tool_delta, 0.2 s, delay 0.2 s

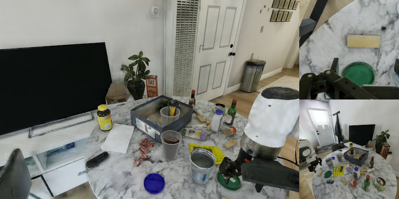R 293 484 303, -2 100 0, -97 -2 26, 89. Camera 579, -1 44 90, 100 3 0

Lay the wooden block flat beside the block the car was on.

R504503505502499502500
